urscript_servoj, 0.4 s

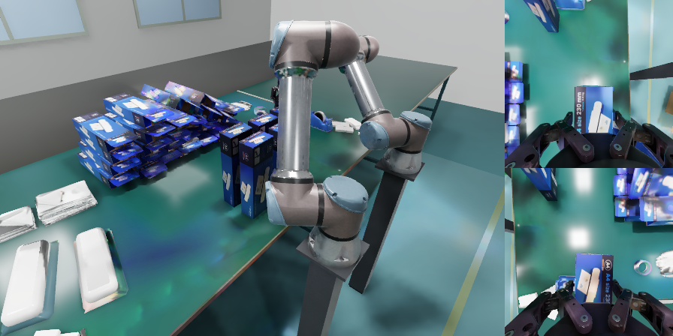R joints 56 -34 33 -89 -90 60, 776 -661 352, 0 0 -100, 100 -5 0, 81. L joints 38 -58 76 -108 -90 -140, 534 -166 346, 0 0 -100, -100 3 0, 87. Camera -199 900 874, 55 -63 -56, -75 -66 0
servoj([0.9806, -0.6007, 0.5768, -1.5476, -1.5625, 1.0455]) # right
rq_move(18) # right
servoj([0.6625, -1.0185, 1.3197, -1.8795, -1.5777, -2.4368]) # left
rq_move(1) # left

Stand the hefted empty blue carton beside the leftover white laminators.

servoj([0.9739, -0.6944, 0.5647, -1.4332, -1.5603, 1.0388]) # right
rq_move(0) # right
servoj([0.6631, -1.0080, 1.3406, -1.9110, -1.5777, -2.4366]) # left
rq_move(44) # left
